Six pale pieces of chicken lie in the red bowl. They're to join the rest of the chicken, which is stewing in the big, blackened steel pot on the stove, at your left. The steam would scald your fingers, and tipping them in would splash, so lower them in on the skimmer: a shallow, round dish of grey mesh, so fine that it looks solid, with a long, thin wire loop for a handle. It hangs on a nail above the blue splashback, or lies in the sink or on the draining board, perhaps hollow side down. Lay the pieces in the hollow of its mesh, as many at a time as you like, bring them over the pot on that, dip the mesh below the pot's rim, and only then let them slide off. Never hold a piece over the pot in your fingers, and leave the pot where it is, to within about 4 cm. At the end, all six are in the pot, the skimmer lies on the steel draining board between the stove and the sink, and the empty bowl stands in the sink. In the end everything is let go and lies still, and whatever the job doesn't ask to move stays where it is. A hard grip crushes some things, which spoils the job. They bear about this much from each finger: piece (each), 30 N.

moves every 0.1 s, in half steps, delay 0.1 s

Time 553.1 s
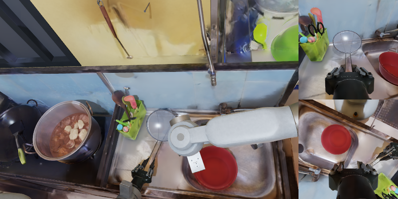C557 R485719321495598518403500475045e574620305 L439749325530552580594499466026e364634257

L497548503
L499532506e496540481
L498512508500500498535e486530470
L493504505500498498535
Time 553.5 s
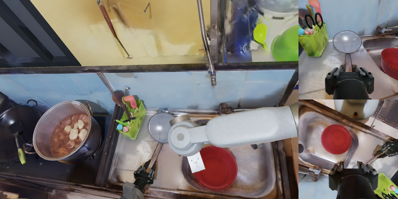C557 R485719321495598518403500475045e574620305 L439757325530552580594499466028e364643255

L496496507502498500530
L500498502500500500512
L500476498e478496469
L495454493e467484454
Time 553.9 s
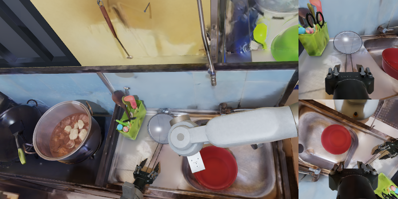C557 R485719321495598518403500475045e574620305 L438756326530552580594499466060e362643252

L495424483
L501400478
L503390474
L506392471e459462412
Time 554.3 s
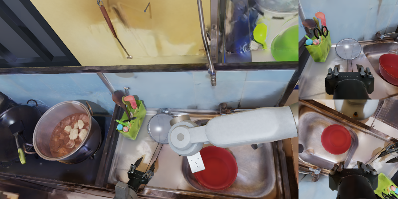C557 R485719321495598518403500475045e574620305 L436741323529552580594499466060e354636241

L509414477e468478420
L507430485
L508462493
L504486499
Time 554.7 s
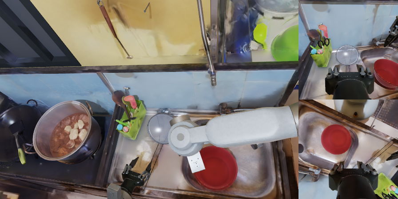C557 R485719321495598518403500475045e574620305 L436725319529552580594499466060e349630228

hold
hold
hold
hold
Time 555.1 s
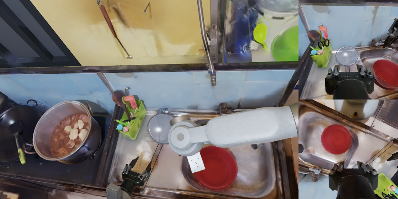C557 R485719321495598518403500475045e574620305 L437725319529552580594499466060e348630227

hold
hold
hold
hold
